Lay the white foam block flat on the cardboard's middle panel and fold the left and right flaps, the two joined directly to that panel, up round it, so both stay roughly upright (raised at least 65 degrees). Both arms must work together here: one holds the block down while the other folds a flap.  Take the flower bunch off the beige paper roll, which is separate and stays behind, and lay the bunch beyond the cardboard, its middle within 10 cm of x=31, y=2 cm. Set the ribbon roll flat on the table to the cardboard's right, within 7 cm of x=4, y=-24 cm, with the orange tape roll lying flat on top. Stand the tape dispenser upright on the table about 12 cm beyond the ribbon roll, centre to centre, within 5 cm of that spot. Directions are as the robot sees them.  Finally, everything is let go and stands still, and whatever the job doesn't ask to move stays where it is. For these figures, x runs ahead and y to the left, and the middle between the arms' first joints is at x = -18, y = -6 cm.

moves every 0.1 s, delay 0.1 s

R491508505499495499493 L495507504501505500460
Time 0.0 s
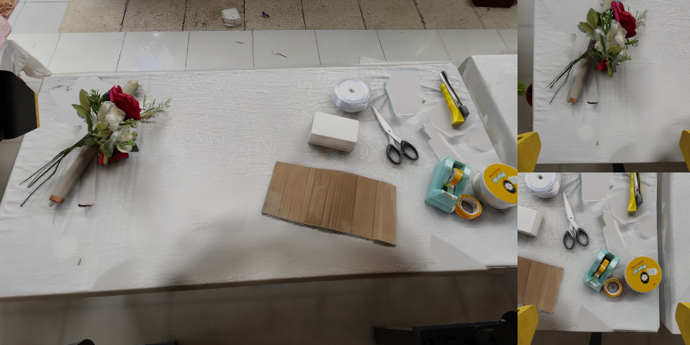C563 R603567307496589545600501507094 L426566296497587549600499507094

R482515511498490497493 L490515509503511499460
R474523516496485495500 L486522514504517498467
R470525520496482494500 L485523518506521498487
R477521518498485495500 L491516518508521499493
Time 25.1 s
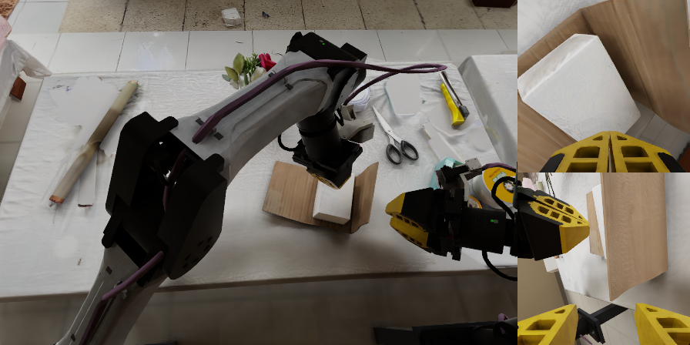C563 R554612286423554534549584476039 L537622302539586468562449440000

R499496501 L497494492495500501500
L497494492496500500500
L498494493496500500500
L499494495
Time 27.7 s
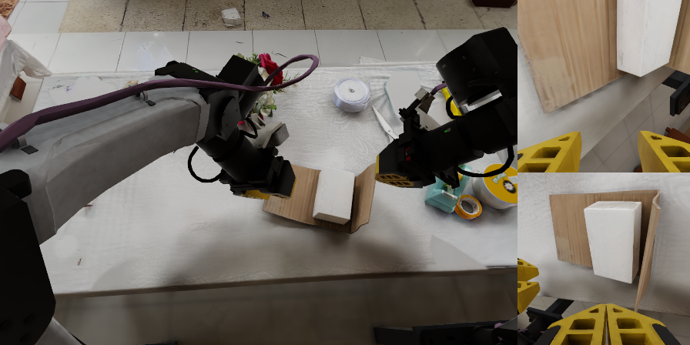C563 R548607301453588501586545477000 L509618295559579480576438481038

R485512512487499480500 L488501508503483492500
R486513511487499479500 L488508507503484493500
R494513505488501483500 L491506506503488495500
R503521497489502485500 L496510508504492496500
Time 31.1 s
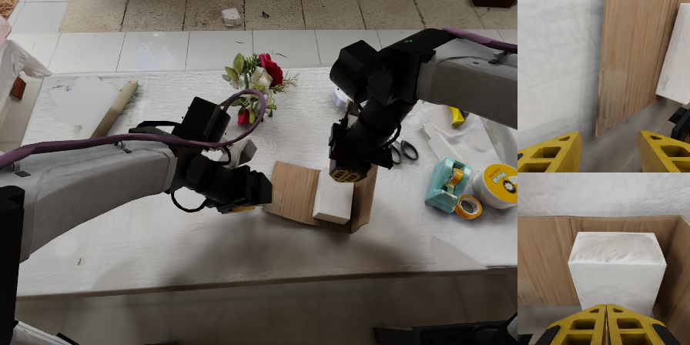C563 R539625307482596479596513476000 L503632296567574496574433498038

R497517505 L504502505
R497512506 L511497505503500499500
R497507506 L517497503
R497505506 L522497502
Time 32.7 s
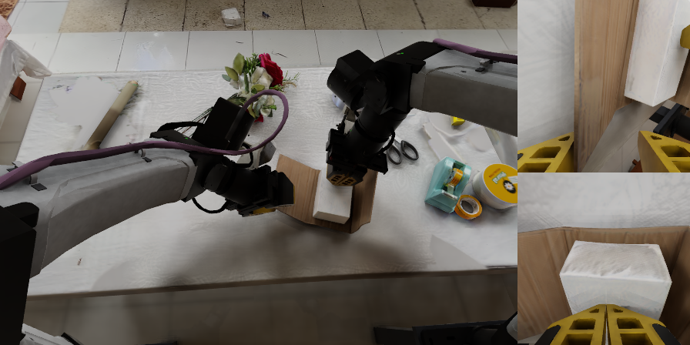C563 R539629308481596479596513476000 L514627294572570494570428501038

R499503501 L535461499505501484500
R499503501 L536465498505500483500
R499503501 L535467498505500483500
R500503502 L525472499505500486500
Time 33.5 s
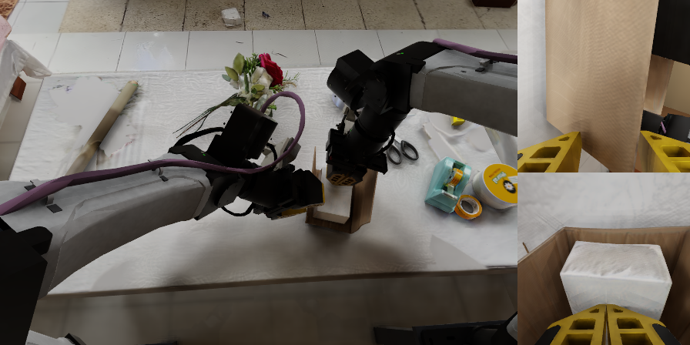C563 R539629308481596479596514476000 L526620292582557495557418502038

R500486501 L487471504505501495500
R500476501 L478467505505501496500
R499468501 L471468506505501497500
R500457499503500502500 L479479502503502499500
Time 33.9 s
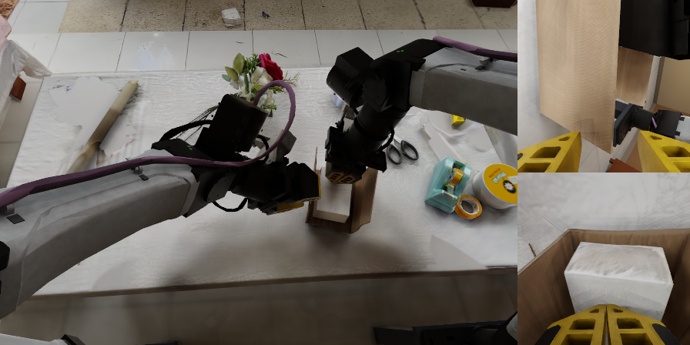C563 R538628309481596480596514476000 L522614294584554496554416501038

R503452495504500503500 L489487499502503499500
R505451493504500503500 L497490498502503499500
R504453493505500503500 L500489500503502499500
R503453495506500504500 L502489501504502499500
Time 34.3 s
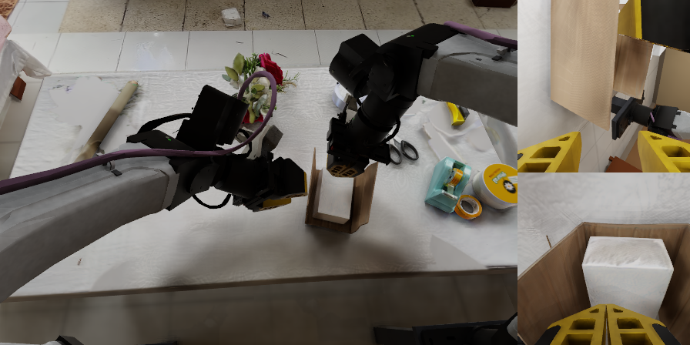C563 R538622310479596482596516476000 L518613293584554495554416502038

R503456494505500504500 L502488502505502498500
R503458494505500504500 L501488503504501498500
R503459495505500504500 L501490503504501498500
R503460494505500504500 L501493501
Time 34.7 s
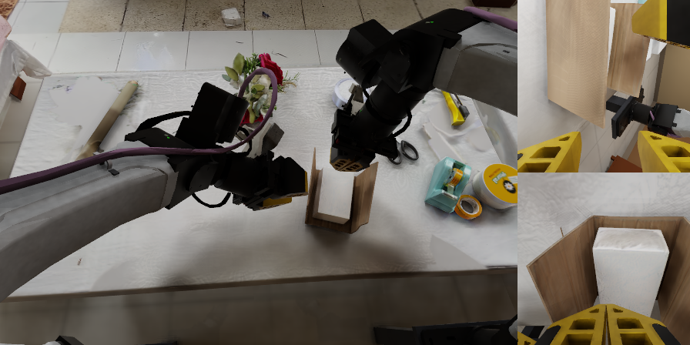C563 R537617310478596485595519477000 L518611294584554495554416499038

R503461494505500504500 L501498501
R503462495505500504500
R503462495505500504500
R503464495504500504500
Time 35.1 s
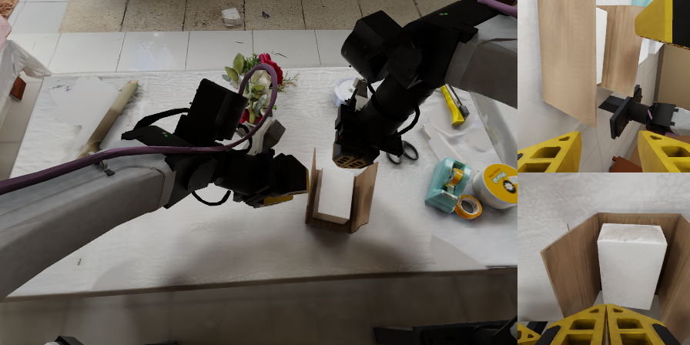C563 R537613310476596487595521477000 L518610294585553496553415497038

R503466494504500503500
R503469494503500503500
R503470494503500503500
R503471494503500503500
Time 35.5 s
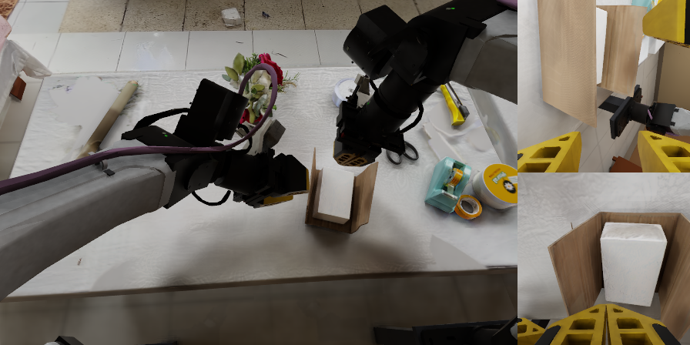C563 R537612310476596488595521477000 L518610294585553496553415497038

R503471494503500503500
R503474495503500503500
R502483496
R501494497
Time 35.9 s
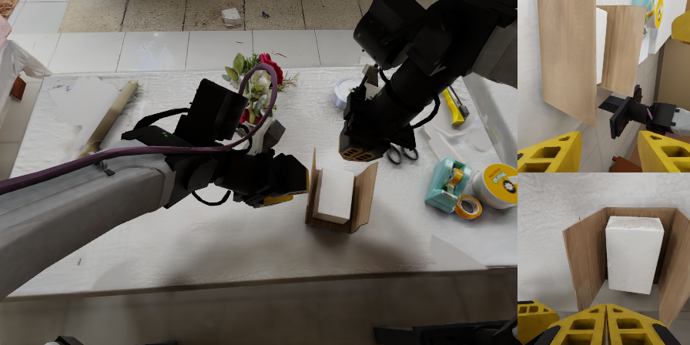C563 R538605309473596492594524478000 L518610294585553496553415497038

R501503498
R500504500
R500504501
R500504501
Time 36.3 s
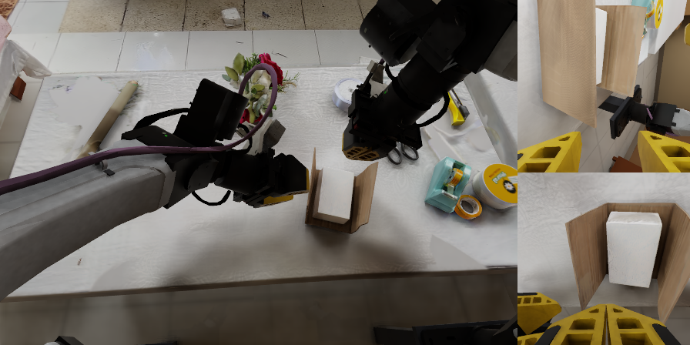C563 R538603308473596491594525478000 L518610294585553496553415497038

R499504501
R499504501
R499504501
R499504501
R499504501
R499503501
R499502500
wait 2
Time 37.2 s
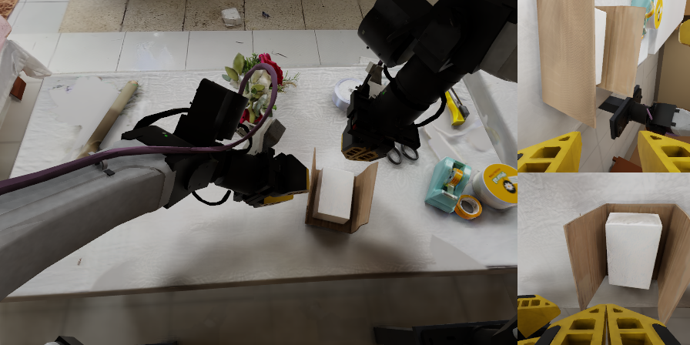C563 R538604309473596491594524478000 L518610294585553496553415497038

hold
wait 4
R504502508503495500540 L485496499501498504500
R507503516507490501540 L471492498503497508500
R509504523509486501540 L458487497505495511500
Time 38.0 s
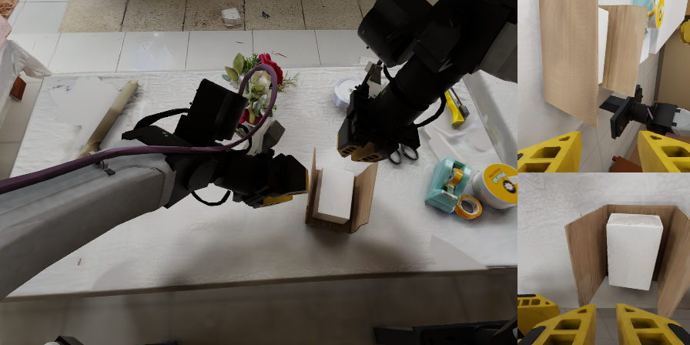C563 R538604309473596491595525480026 L517610294584554496554416498038

R510505528511485501540 L452481497508495513500
R508504528512485501540 L453482495508496513500
R507502530514484502529 L453487494507497515500
R507499531515483502513 L451491492506497516500
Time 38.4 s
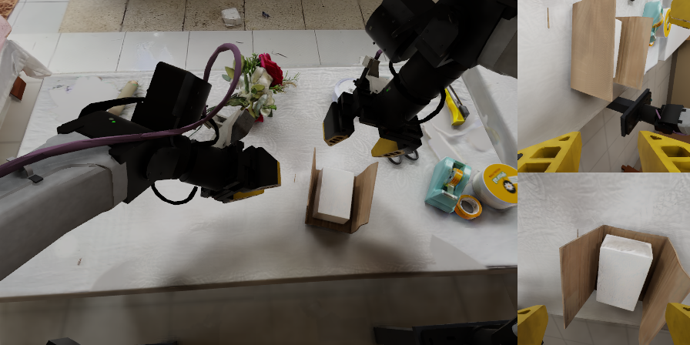C563 R541607315472596494596527495085 L505604294579561504561421496038

R507500532514483502505 L451492491506497516500
R507500532514483501500 L450489490507497516500
R507500533515483501500 L449488490507497517500
R507499532515484502500 L451489490506497517500
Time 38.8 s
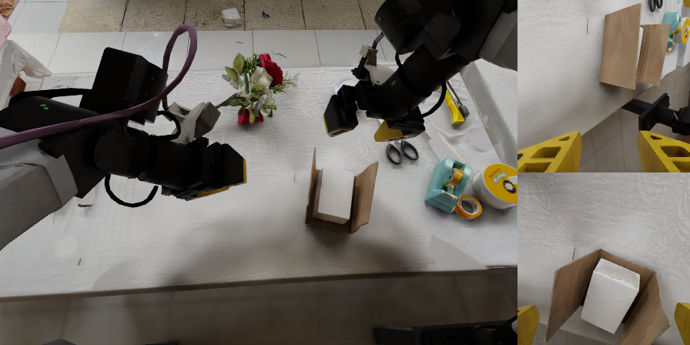C563 R544609322471596499595529513093 L491601294571569511570429495038

R507498533515484502500 L450489490506497517500
R507498534515483502500 L450490488505497517500
R506498533515483502500 L451490488505497516500
R506499535516481503500 L451489487505498516500
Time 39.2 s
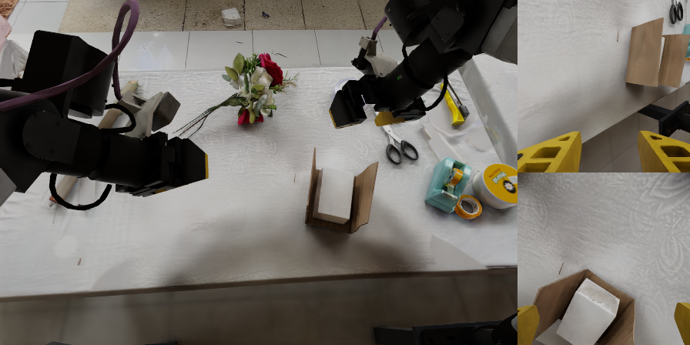C563 R547610330469595505591528530093 L477597294561577520579439496038

R506499537517479504500 L451489487505498517500
R503497531514484504500 L463492488503500514500
R503497533515482504500 L478496488501501510500
R503497535516480504500 L490499488500502507500
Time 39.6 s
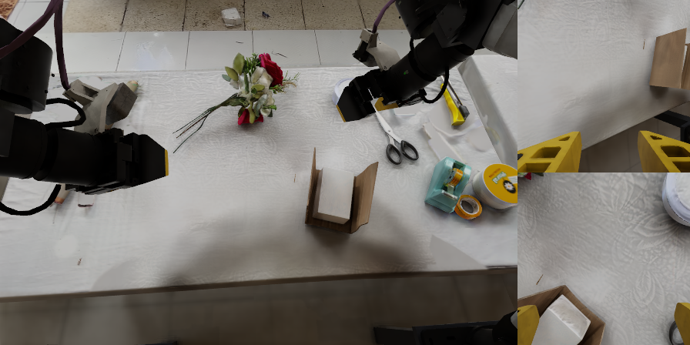C563 R550612338466593511584525548093 L465593294551582526585448496038

R505498541518477505500 L493500490500501505500
R508499543519476505500 L494499491500501504500
R508499543519475505500 L495499492500501504500
R506498542519475505500 L495499492500500504500
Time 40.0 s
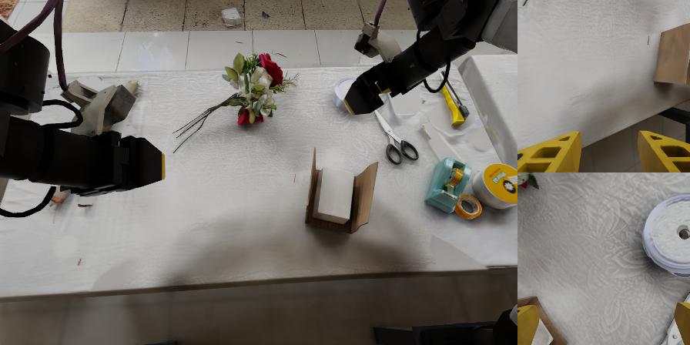C563 R553614349461591515572520566093 L464593293550583525586450495038

R505497541520475505500 L495498494501500503500
R504497538519475505500 L497499496
R501496526514481504500 L498500498
R500497523512483504500 L499502500
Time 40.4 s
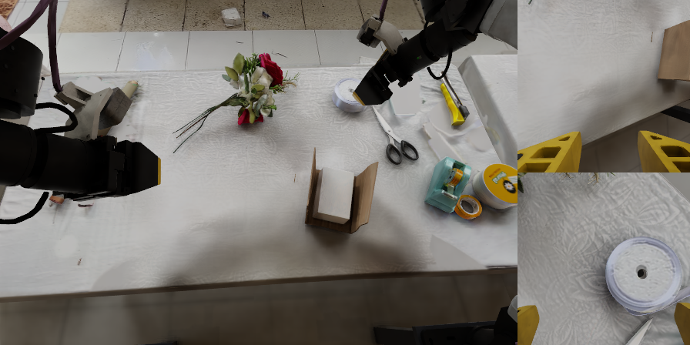C563 R557616360454587520555510583093 L463593291548584526588452494038

R500498519511485504500 L500502500
R500498518509487504500
R501503512506491503500
R499505507504494503500
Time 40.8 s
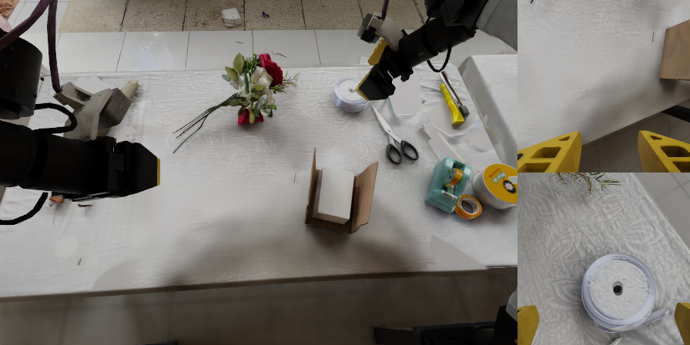C563 R558617366450584522543503590093 L463593291547584526588453494038

R497505504503496503500
R497506504502497503500
R498509504501498503500
R498510504501498503500
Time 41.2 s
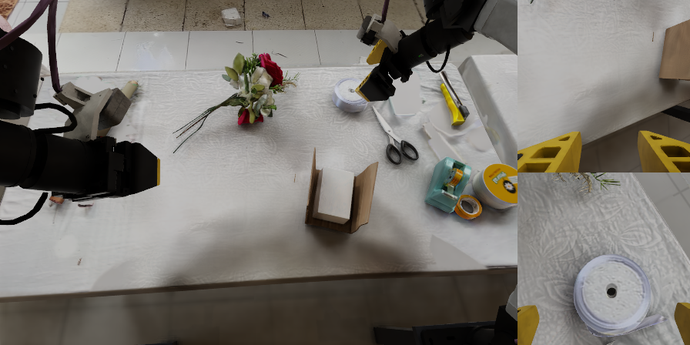C563 R558619367449583522540500592093 L463593291547584526588453494038

R499512504500499503500
R499510503
R499507503
R499504502
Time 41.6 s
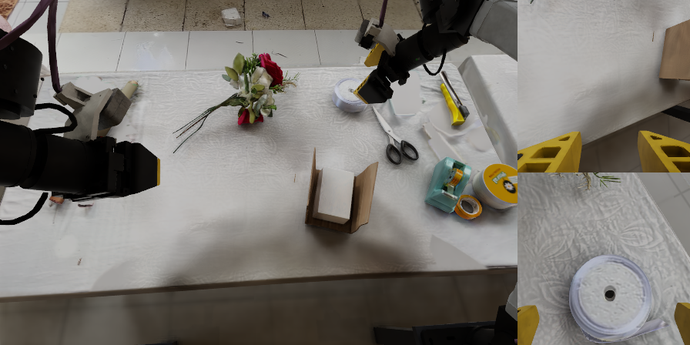C563 R558621367448583522539500592093 L463593291547584526588453494038

R499503502
R499503501
R499503501
R499503501
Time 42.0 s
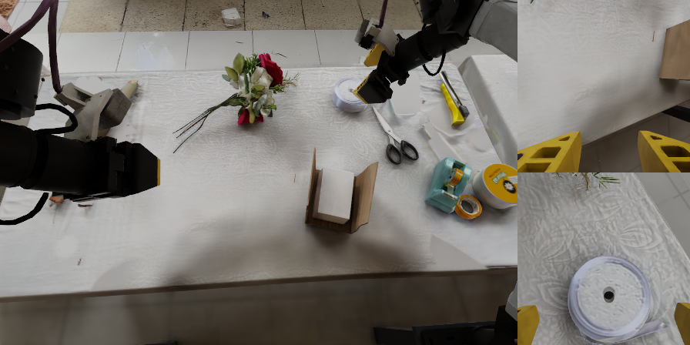C563 R558621368448582522538500592093 L463593291547584526588453494038

R499503501
R499501500
hold
hold
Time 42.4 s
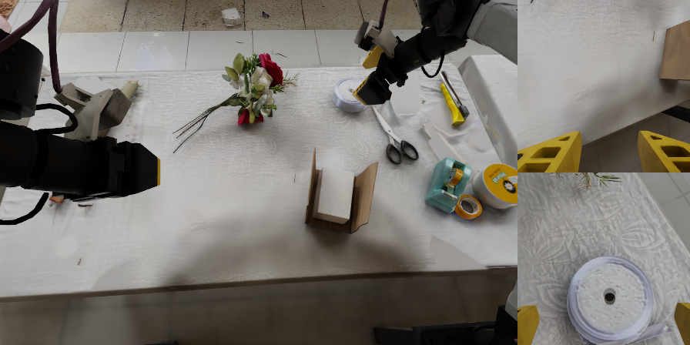C563 R557622368446582521538501592093 L463593291547584526588453494038

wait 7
R499511501
R497520502
R496522503
R495521505
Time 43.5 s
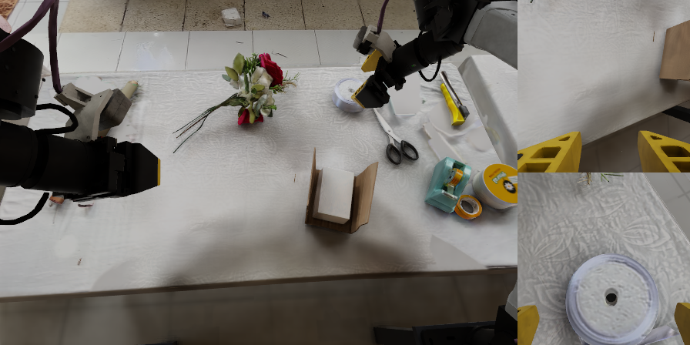C563 R557625367446582521538502592093 L463593291547584525588453494038

R495521506
R495522504
R495520503
R495517503
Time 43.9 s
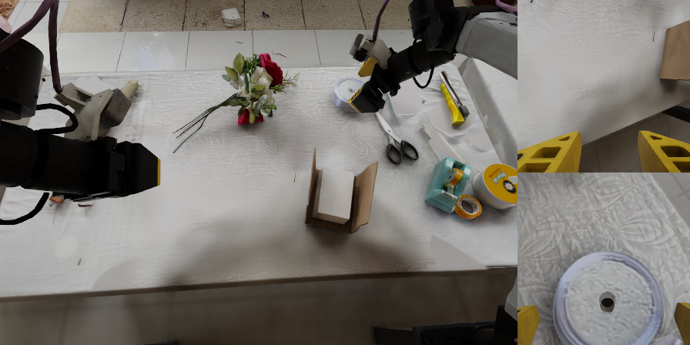C563 R557630368446581522539501592093 L463593291547584525588453494038

R495514503
R494514502
R494515501
R493517500
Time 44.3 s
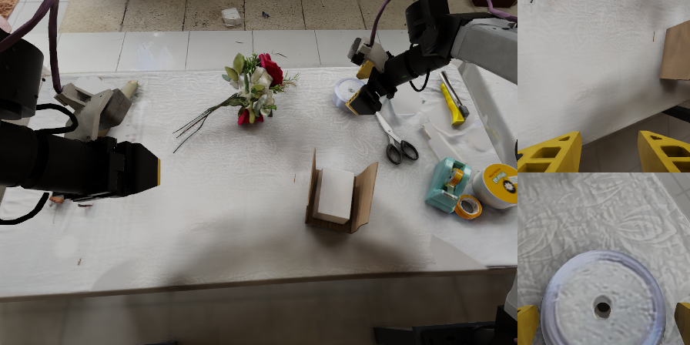C563 R557633369446581523539500592093 L463593291547584525588453494038

R493514499
R494511499
R495509499
R496509498
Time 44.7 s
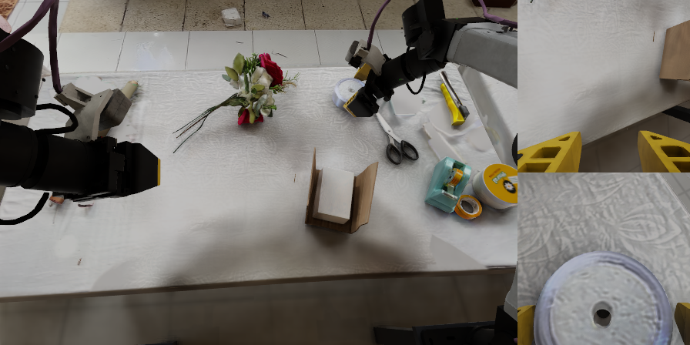C563 R556635369446581523539500592093 L463593291547584525588453494038

R496509498
R496508498
R496508498
R498506498
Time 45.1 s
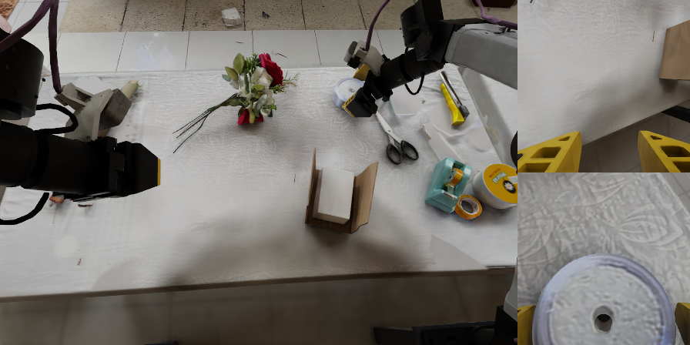C563 R556635370446581523539500592093 L463593291547584525588453494038

R500504499
R502501499
R502501500
R502501500
R502501500
R502501500
hold
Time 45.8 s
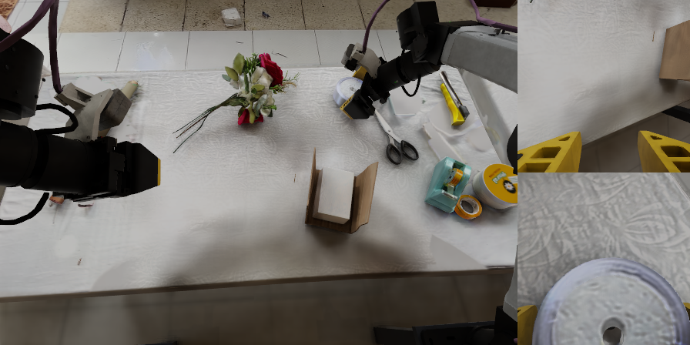C563 R555637369446581522539501592093 L463593291547584525588452494038

hold
R501500499500500500494
R501500499500500500494
R501500499500500500488
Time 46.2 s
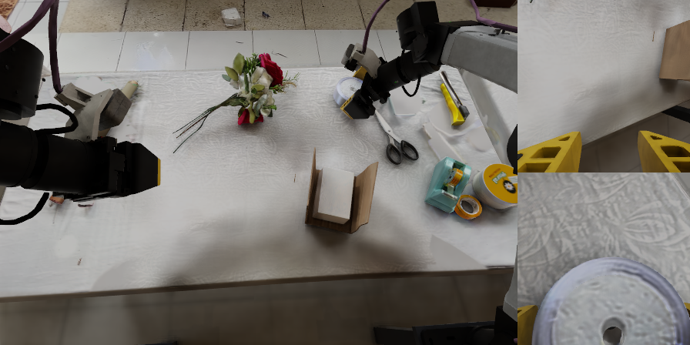C563 R555637369446581522539500592090 L463593291547584525588452494038

R500500499500500500488
R500500499500500501488
R500500499500500501488
R500500499500500501494
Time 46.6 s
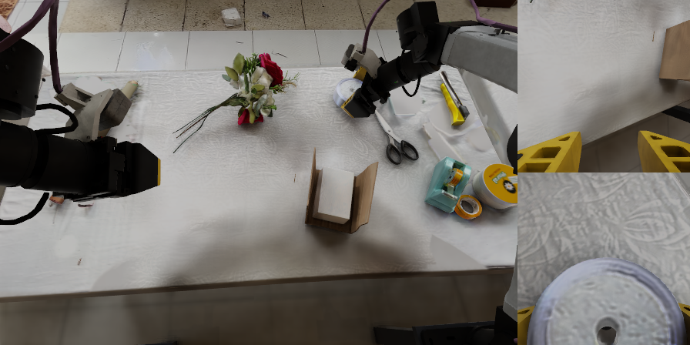C563 R555637369447582522539500592082 L463593291547584525588452494038

R499500499500499501494
R499500499500499501494
R499500499500499501504
hold
hold
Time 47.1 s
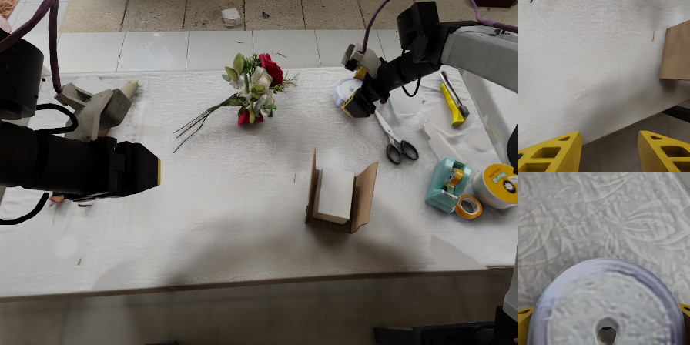C563 R555637369446581522539500592082 L463593291547584525588452494038

hold
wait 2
R499484500
R498468500
R499449499
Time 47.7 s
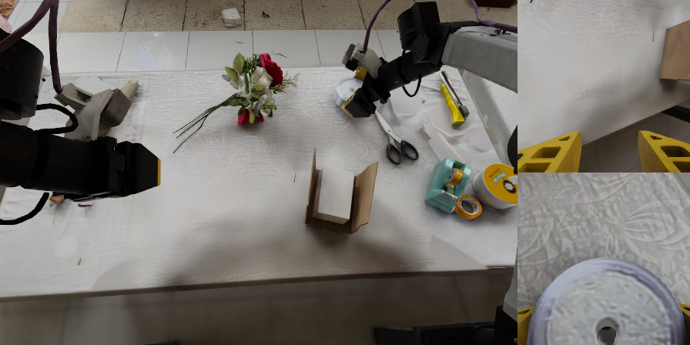C563 R555637369446581521539502592082 L463593291547584525588452494038

R499432501503500500500
R503434491505498500500
R509439478506497500500
R509450478506497500500
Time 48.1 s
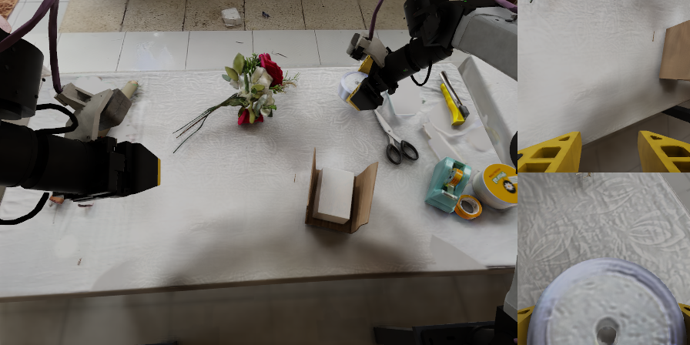C563 R556628366446583517538506592082 L463593291547584525588452494038

R510459475507496501500
R514467475509496501500
R517472468508495501500
R512469483510496502500
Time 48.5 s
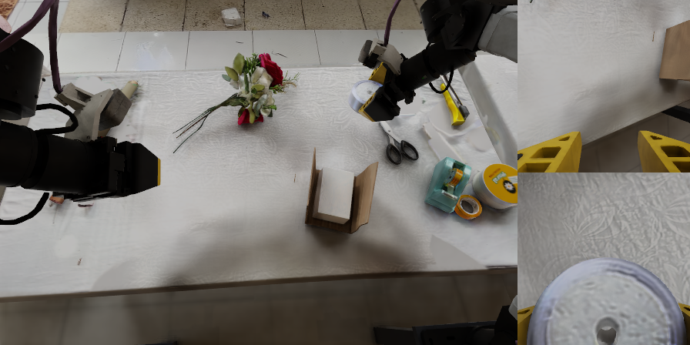C563 R560624353447584512536510593082 L463593291547584525588452494038

R510465487513495502500
R510467483513494503500
R514470472511494502500
R510470483510495502500
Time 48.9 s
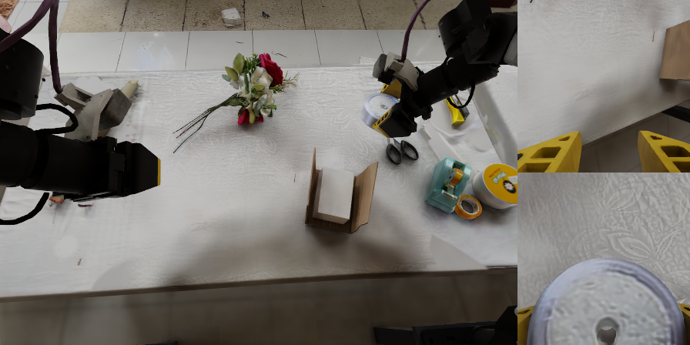C563 R564622343446584511533509594082 L463593291547584525588452494038

R509471482511495502500
R509473478510494502500
R512476467508494502500
R509474479509495502500
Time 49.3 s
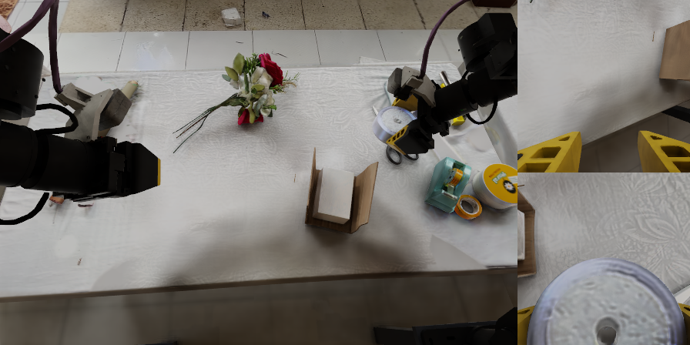C563 R568620333445583510529507595082 L463593291547584525588452494038

R505475478509494502500
R502478473509493502500
R503481463507493502500
R503480475508495501500
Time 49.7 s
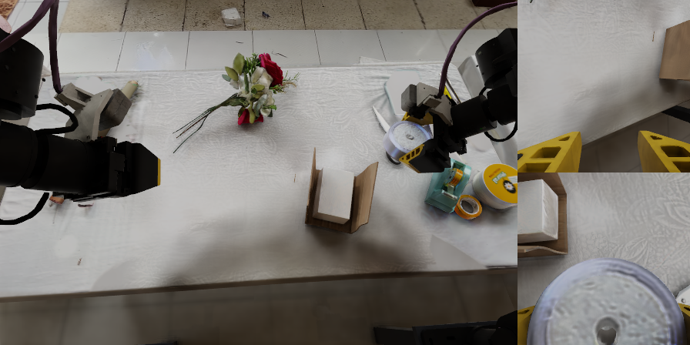C563 R570619323444583509524506597082 L463593291547584525588452494038

R501479476508494501500
R500482473507494501500
R500485463506493502500
R500484473506495502500
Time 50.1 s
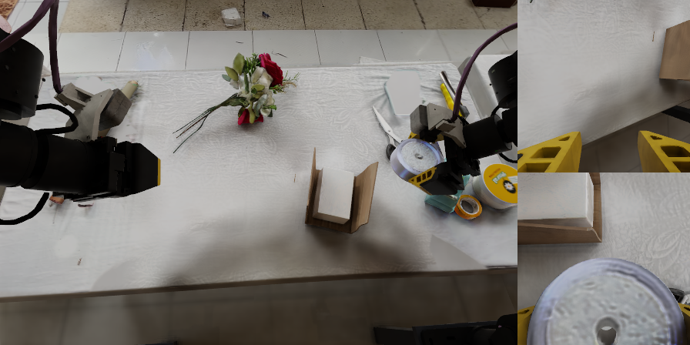C563 R571618312444583507520505598082 L463593291547584525588452494038

R497486473506494502500
R495490471506493502500
R494493468505493502500
R487501473506493502500
